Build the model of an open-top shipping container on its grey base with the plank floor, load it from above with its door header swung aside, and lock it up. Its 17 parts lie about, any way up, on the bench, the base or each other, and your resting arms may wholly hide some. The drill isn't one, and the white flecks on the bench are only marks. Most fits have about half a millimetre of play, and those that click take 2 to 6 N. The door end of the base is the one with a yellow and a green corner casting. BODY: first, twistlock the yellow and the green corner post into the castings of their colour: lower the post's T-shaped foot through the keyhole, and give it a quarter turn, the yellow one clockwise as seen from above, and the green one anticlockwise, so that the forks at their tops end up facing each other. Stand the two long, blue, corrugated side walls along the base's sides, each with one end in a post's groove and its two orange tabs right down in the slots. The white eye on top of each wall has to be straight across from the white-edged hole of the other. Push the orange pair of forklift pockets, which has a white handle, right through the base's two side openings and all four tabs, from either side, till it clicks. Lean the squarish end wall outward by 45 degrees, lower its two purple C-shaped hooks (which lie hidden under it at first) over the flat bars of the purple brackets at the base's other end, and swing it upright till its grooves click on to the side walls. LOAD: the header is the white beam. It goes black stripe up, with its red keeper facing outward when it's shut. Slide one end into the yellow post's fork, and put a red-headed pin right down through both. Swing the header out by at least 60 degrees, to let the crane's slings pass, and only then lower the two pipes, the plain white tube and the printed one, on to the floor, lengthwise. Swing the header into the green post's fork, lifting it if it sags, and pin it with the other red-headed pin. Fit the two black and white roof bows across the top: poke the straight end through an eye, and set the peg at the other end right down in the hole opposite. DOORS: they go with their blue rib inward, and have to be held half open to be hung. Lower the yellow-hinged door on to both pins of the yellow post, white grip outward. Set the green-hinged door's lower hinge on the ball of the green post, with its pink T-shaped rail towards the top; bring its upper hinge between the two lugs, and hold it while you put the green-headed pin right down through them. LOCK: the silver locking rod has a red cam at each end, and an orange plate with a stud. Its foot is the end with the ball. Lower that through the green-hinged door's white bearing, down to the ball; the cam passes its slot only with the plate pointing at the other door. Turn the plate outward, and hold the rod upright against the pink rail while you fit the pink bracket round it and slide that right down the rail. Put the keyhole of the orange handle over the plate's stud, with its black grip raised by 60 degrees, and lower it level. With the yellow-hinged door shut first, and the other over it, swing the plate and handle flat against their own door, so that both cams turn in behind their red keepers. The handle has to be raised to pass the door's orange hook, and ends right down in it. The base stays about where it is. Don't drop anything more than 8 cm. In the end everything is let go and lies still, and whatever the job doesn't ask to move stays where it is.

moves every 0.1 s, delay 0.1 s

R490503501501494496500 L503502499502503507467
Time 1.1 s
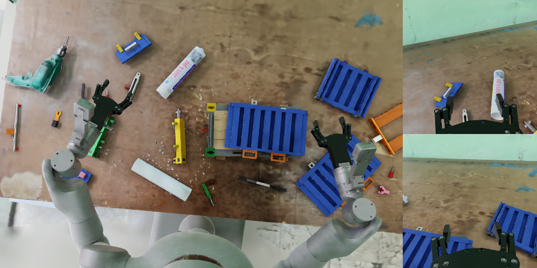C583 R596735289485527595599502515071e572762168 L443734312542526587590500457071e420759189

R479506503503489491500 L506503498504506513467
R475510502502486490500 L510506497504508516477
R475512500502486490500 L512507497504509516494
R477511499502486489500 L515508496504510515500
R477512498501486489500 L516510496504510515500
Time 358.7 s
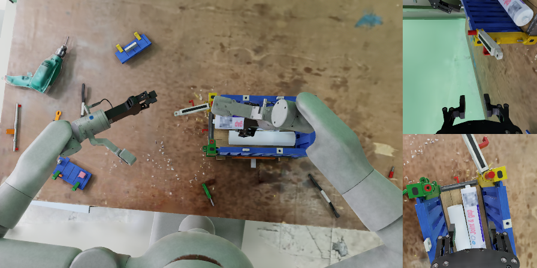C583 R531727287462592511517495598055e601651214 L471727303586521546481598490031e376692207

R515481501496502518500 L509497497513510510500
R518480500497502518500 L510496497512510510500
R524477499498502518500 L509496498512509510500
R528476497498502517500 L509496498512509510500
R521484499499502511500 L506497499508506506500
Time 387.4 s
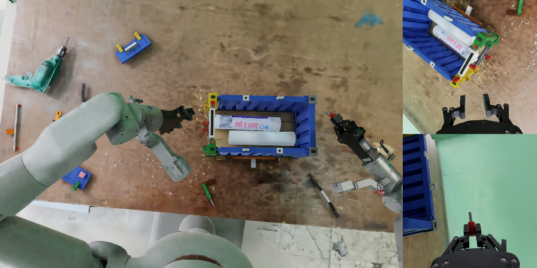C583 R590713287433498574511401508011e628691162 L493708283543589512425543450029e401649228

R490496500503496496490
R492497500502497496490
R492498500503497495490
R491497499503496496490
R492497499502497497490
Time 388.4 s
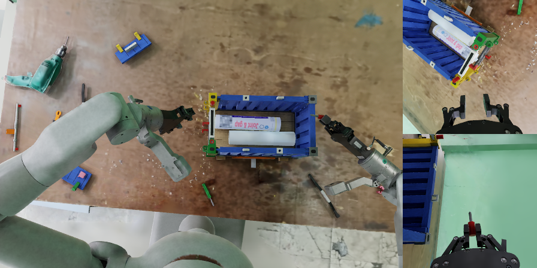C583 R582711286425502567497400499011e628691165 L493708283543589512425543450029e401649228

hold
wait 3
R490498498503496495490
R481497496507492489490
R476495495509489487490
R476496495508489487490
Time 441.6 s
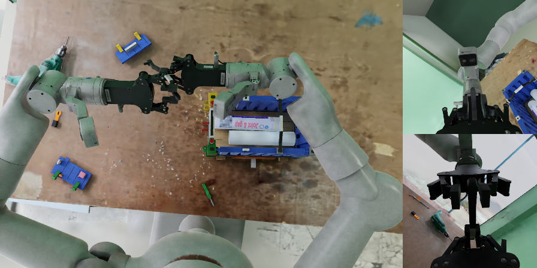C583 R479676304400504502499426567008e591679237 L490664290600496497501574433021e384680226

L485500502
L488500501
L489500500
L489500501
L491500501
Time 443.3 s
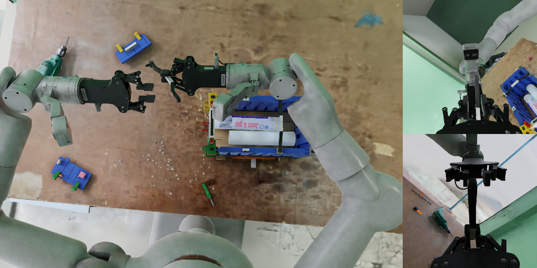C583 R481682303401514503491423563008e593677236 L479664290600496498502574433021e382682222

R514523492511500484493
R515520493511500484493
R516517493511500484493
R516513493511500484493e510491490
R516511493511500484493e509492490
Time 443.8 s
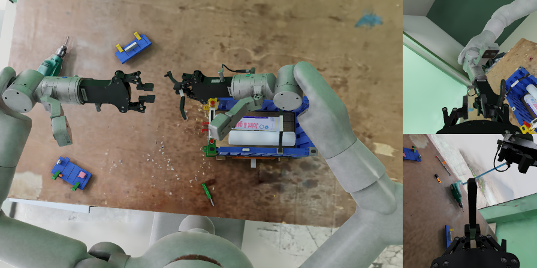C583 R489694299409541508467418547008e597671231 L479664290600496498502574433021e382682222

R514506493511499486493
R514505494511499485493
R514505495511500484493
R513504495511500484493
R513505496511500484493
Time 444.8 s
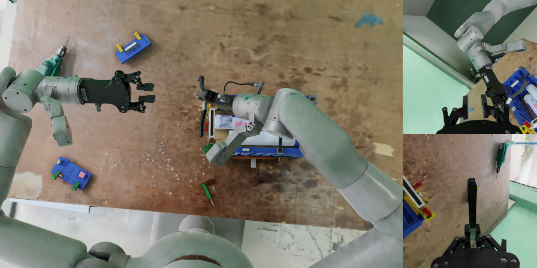C583 R504704297445578531424438519008e600659222 L479664290600496498502574433021e382682222

R520517499509500483493
R522519500509500483493
R525521501508500483493
R526523500508500483493
R527524500508500483493
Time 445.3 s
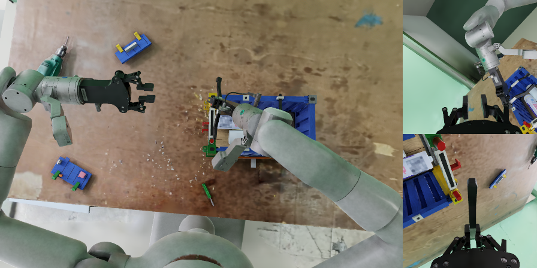C583 R516714298471585545408462512008e600656220 L479664290600496498502574433021e382682222

R527524499507499483493
R518515499504499489493
R517515498504498490493
R520516498505498489493
R519518496504498489493
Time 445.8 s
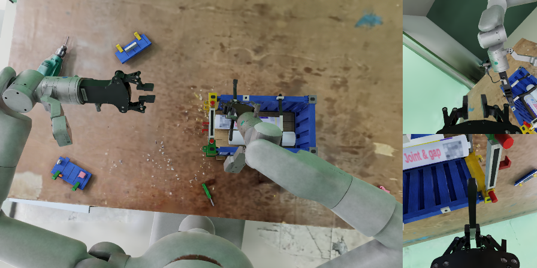C583 R527724297489584553402483507008e600655219 L479664290600496498502574433021e382682222

R510510498502499494493
R508508498501499496493
R510509498502498495493
R510510497502498495493
R507508497501499496493
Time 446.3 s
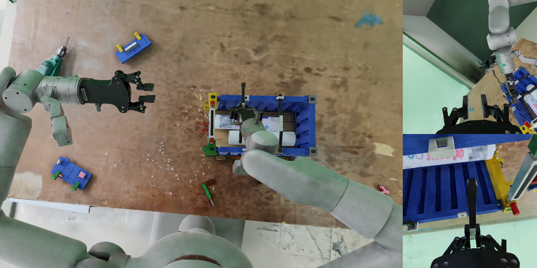C583 R532728297496583556400493503008e601655218 L479664290600496498502574433021e382682222

R506506498501499497493
R505505499501499497493
R505505498501499497493
R505505498501499497493
R505505498501499497493e498494498
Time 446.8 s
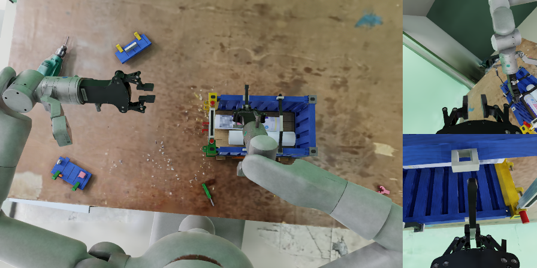C583 R535731296500582558400498502008e602655218 L479664290600496498502574433021e382682222

R504503499e497494498
hold
hold
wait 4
R498500498
R497500496
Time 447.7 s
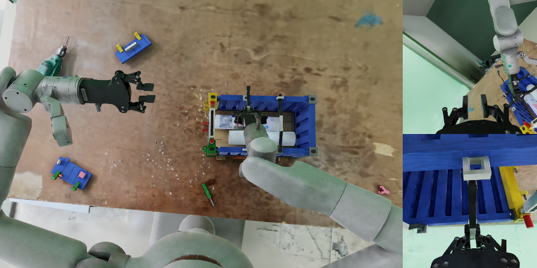C583 R536732296501581558400500501008e601654217 L479664290600496498502574433021e382682222

R498500496
R499500498
hold
R499499498
R499500497
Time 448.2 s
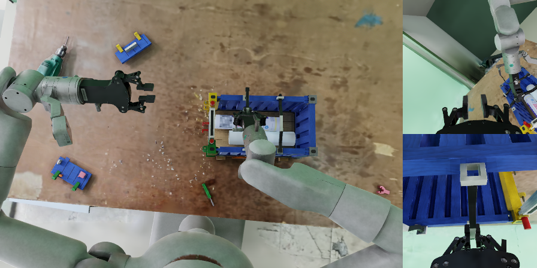C583 R535732295501581558400500501008e601653217 L479664290600496498502574433021e382682222

R500500496
R500499496
R500499497
R500499497
R500499496
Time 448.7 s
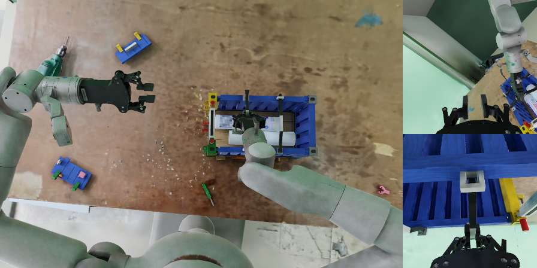C583 R535732293501581558400500501008e601653217 L479664290600496498502574433021e382682222

R500499496
R500499496
R500499497e500495495
R500499497e499494495
R500500496
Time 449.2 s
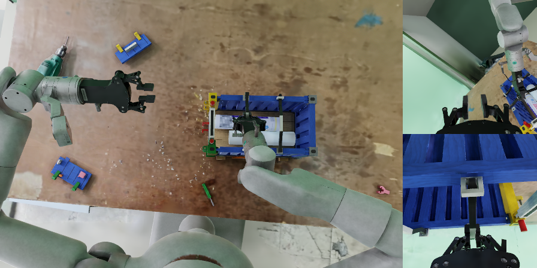C583 R535732291501581558400500501008e602652216 L479664290600496498502574433021e382682222

R500500496
R500501496
R501501498
R501502499498500501493
hold
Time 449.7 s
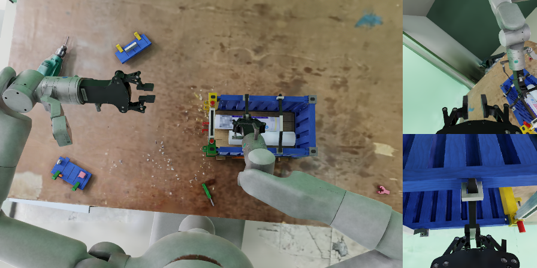C583 R535733290500582558400500501008e601652215 L479664290600496498502574433021e382682222

R501502500498500500493
R500502500497500500493
R500503500
R500502500498500500493
R500502500
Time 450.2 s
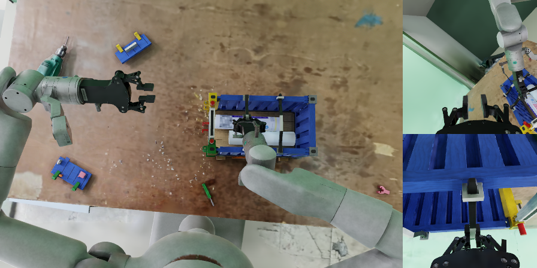C583 R535734290500584555400500501008e601652215 L479664290600496498502574433021e382682222

R500502501498500500493
R500502500497500501493
R500502500e496496500
R500502500498501500493e496496500
R500502500
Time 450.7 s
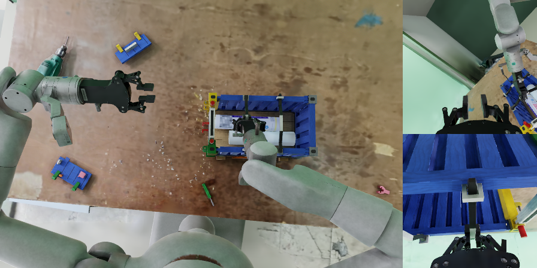C583 R535734290500585552400499501008e601651216 L479664290600496498502574433021e382682222

R500502500498500500493
hold
hold
hold
hold
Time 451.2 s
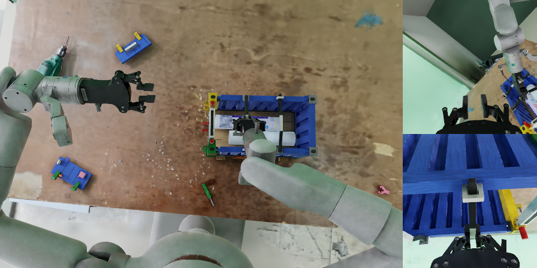C583 R535735290500586551400500501008e600651216 L479664290600496498502574433021e382681223

R500500500500500500515 L500512507503499507539
R500500500500500500515 L500524513506498515539
R500500500500500500513 L499528517506497518528
L499528518506496517508
R500497498 L498530519505496517500
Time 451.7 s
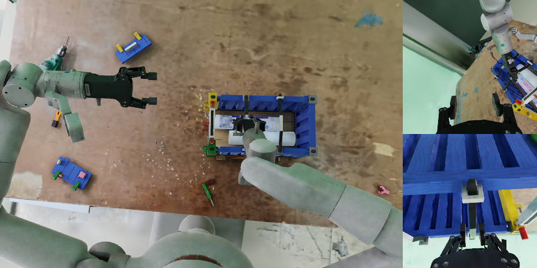C583 R535735290500586551400499501021e600651216 L479676296598519502486578439059e384679225

R500494497 L497530520505496517500
R500495498 L498517513503498511500
R500492497 L497517513503498511500
R500490494 L495526518504497515500
R500491497 L497519513502498511500
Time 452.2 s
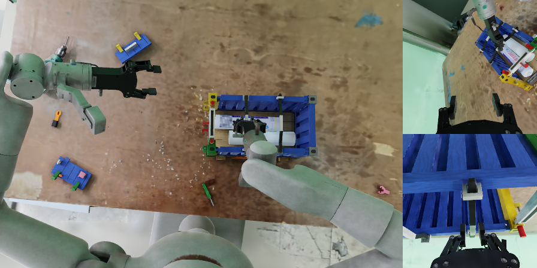C583 R535732288500587550400499501021e600650215 L477689305590543509469577443059e387676229

R500488495 L496519513502498510500
R500484492 L493526518504498514500
R500486495 L496520514503498511500
R500493499 L496519515502498511500e509487507
Re496492496 L493525519503497514500e512485509
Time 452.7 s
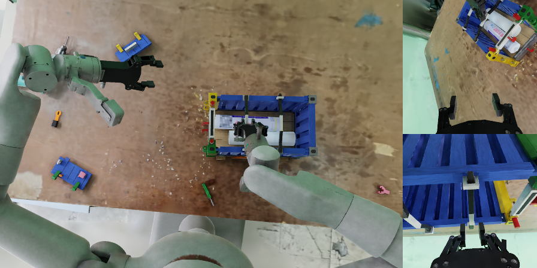C583 R535727285500586550400499501021e601648212 L475699312580559514457572445059e391673233

Re495492496 L494520515503498512500
L494519515502498511500
L491525519503498514500
L493520515502498512500
L493521515502498512500
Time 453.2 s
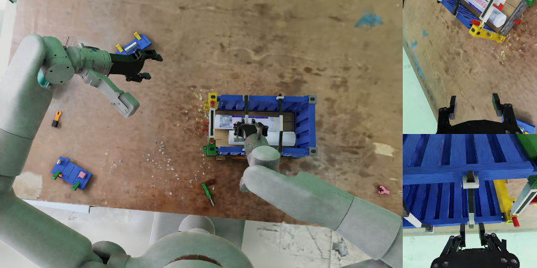C583 R535727285500586550400499501021e600647211 L472711320564574519443563447059e396668237

L490526519503498515500
L493522514502498511500
L492522514502498511500
Re496495498 L489527519503498514500e518490510
Re496495498 L492522515502499511500e516490509
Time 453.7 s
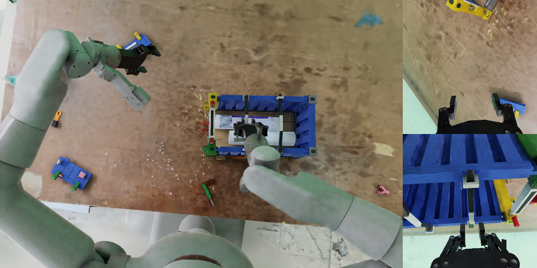C583 R535727285500586550400499501021e600646211 L468723328545586525432551448059e402666242

L490520515503499512500
L488523519504498515500
L492521514502498512500
L491522514502498512500
L487526518503498514500
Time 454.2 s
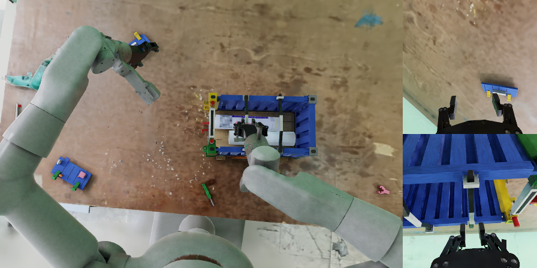C583 R535727285500586551400499501021e600645210 L462734337522592531423536448059e412664248

L491522513502499511500
L490523514502499511500
L486526518504498514500
L490524513503498512500e512513512
L490524513503498512500e511516511
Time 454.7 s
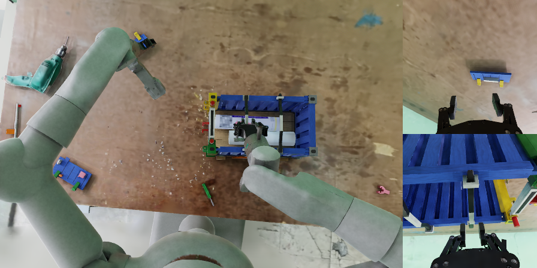C583 R535727285500586551400499501021e599645210 L457745344503593536418523448059e419666253

L488527516504498513500
L490525512503498511500
L488525511503498511500
L485526514504497512500
L487527512504497511500e512522510
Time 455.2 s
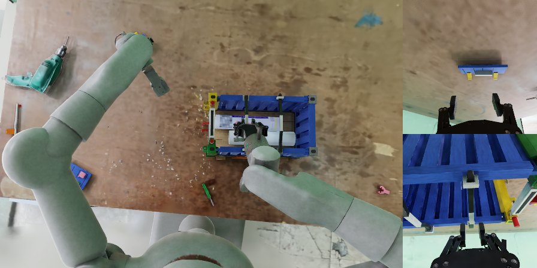C583 R535727285500586551400499501021e599645210 L451758352480588543417508445059e426673258

L492516506502498506500e503518505
L494514503501498503500
L490512506503498505500
L491514505502498505500
L493511504502498504500
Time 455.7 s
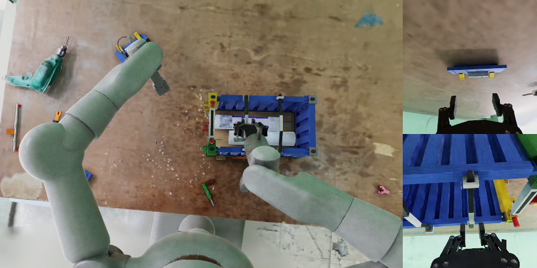C583 R535727285500586551400499501021e599645210 L448764354473585545418503443059e429679261

L493508504502498504500
L494507502501499503500
L495506502501499503500e499510501
L494505503501499503500e498510501
L496507501501499501500
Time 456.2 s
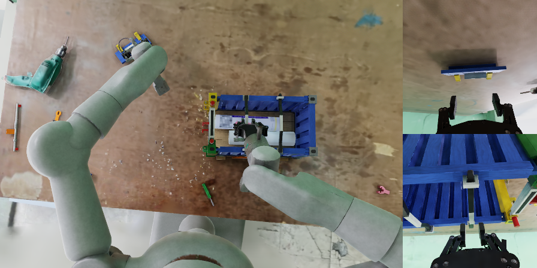C583 R535727285500586551400499501021e599645210 L446768356468582546419500442059e431682262

L495505502501499502500
L497503502
L497501501
L497500500
L497500500
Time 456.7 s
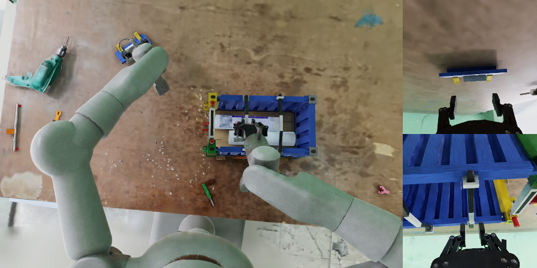C583 R535727285500586551400499501021e599645210 L445769356466582547419500441059e432684262

L497500500
L497500500
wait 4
L495508505
L491516509501499500500
L494514506
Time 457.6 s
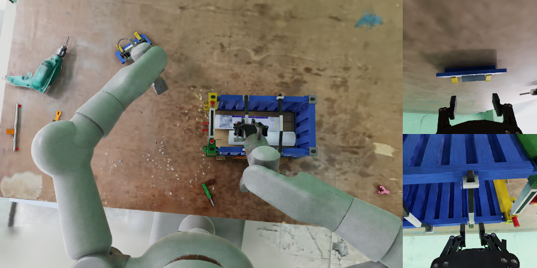C583 R535727285500586551400499501021e599645210 L442771358465581547420500441059e432686263

L497513505
L497512508
L497512506
L497510505
L498508505
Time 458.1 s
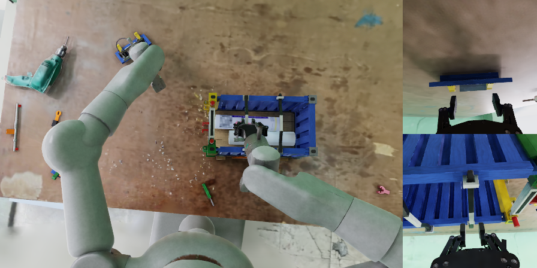C583 R535727285500586551400499501021e599645210 L440777361465581547420500440059e435692263

L498508504
L499507504
L499507504
L500505502
L500504502
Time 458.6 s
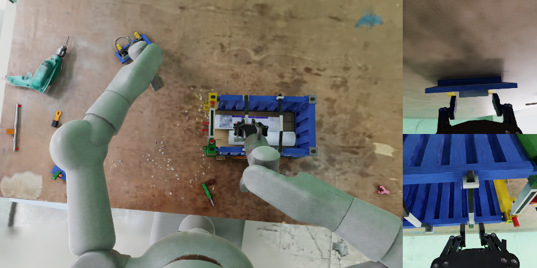C583 R535727285500586551400499501021e599645210 L439780362465581547420500440059e437695264

L500504502
L500504502
L501503501
L502501501500500500489
L502501500500500500489
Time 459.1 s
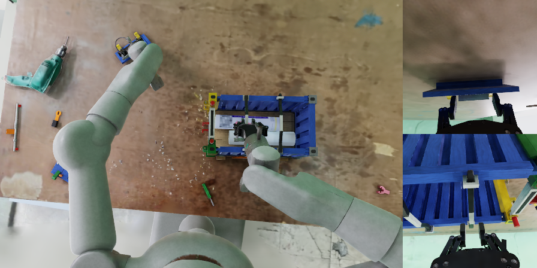C583 R535727285500586551400499501021e599645210 L438781363465581547420500440056e438696264

L501501500500500499493
hold
hold
hold
hold
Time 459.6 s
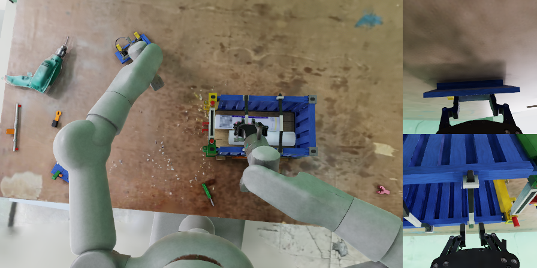C583 R535727285500586551400499501021e599645210 L438781363465581547420500440049e438696264

L501500500500500500460
L501500500500500500460
L501500500500500500460
L500500500500500500460
L500500500500500500460
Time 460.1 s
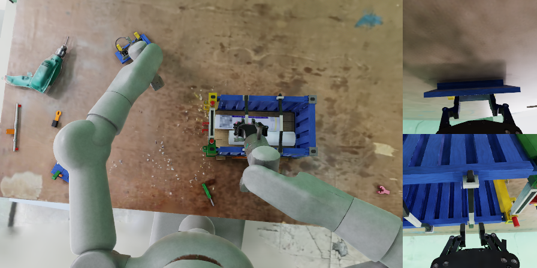C583 R535727285500586551400499501021e599645210 L439781363465581547420500440047e438696264

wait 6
L500496500
L500492500
L499483501
L499476502
L499473502
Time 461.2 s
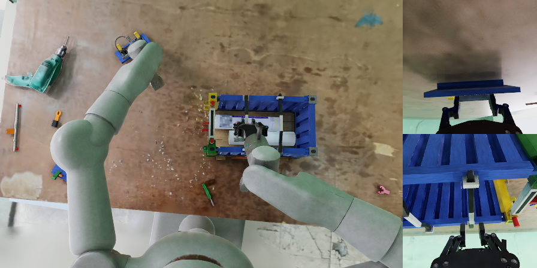C583 R535727285500586551400499501021e599645210 L439775363465581547420500440047e437693264

L499474501
L499483501
L499492502
L499498501
L499498501
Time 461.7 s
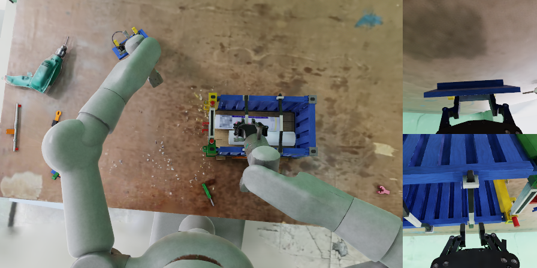C583 R535727285500586551400499501021e599645210 L439770363465581547420500440047e434689263

hold
hold
L501496495498501493490
L503494491496503485490
L502490492498504482490
L505490491499505482490
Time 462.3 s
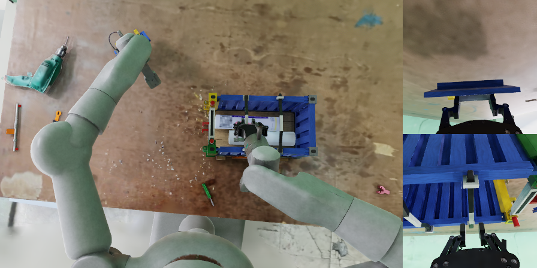C583 R535727285500586551400499501021e599645210 L440769360481587545419512443047e427686261

L508491490499506483490
L508490492500506483490
L509491492502507483490
L508491491503507483490
L508493488503507483490
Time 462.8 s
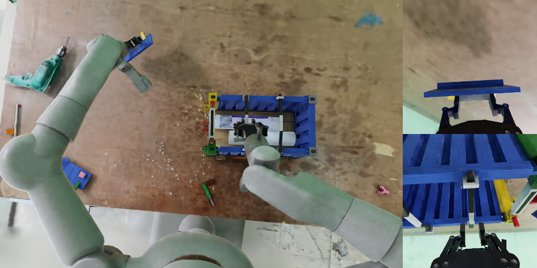C583 R535727285500586551400499501021e599645210 L446765355514588546420537454047e412684254

L508493488503507483490
L508495486503508484490
L509497484503508484490
L510499480503508484490
L511499478503508485490
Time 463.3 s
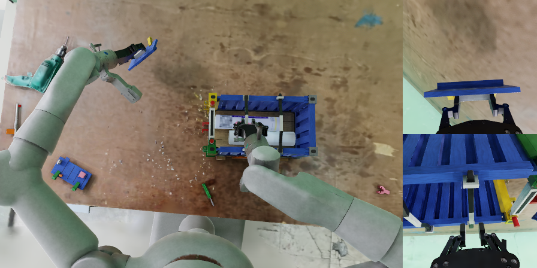C583 R535727285500586551400499501021e599645210 L452762348546575547429563469047e400687247

L513500475503508485490
L515500473503508484490
L517502470502509484490
L519503469501509484490
L512503480501505491490
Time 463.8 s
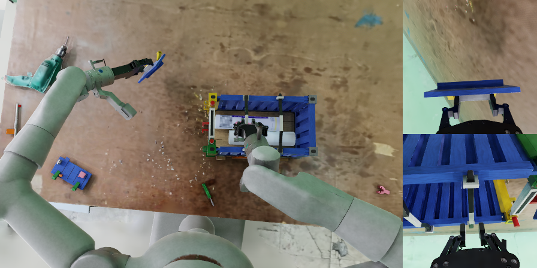C583 R535727285500586551400499501021e599645210 L461761335572556541446582483047e393691240

L513503481500505492490
L520499476501507488490
L516502477500506490490
L517502478500505491490
L523499476501507489490
